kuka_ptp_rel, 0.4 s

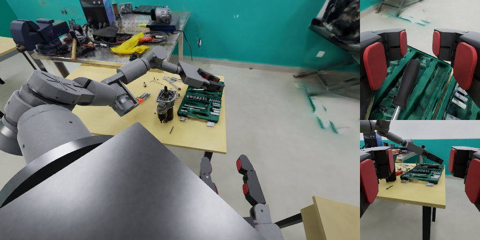R joints 102 -72 -11 108 -86 -51 -86, 380 113 206, 66 75 3, 75 -66 -1, 106. L joints -126 -58 106 -59 -82 44 55, 882 462 85, 77 -45 -45, -52 -85 -3, 57. Torso joints 461. Base. Head 46 48. Camera 118 44 675, 47 48 -75, 71 -70 0

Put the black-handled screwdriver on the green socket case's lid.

R: GRIP(105.4)
L: PTP_REL {A1 2.41, A2 3.23, A3 -1.82, A4 -3.85, A5 -0.91, A6 1.57, A7 -1.51}
L: GRIP(73.8)
SET_base({forward 0.0, left -0.1, turn_left -0.10})
